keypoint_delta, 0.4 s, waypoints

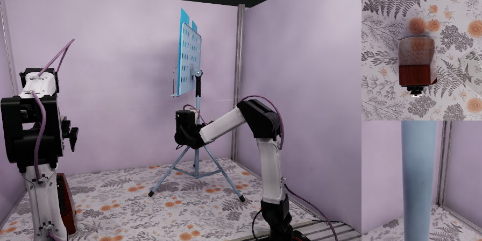R 74 234 1000, 38 1 93, 93 -2 -38, 80. L -407 240 714, -9 94 32, 96 0 29, 93. Camera 531, 0 20 98, 100 0 0

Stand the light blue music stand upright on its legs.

R513500537522502491478502509 L500501500505500502496500499
